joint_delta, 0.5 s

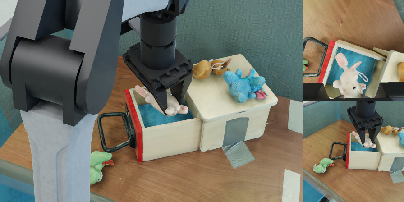R joints 0 104 83 -59 -4 -57, 350 -22 107, 17 7 -98, 84 -54 10, 26. Camera -181 -201 652, 67 27 -69, 38 -93 0

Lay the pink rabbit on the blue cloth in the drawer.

R500507463562500500496
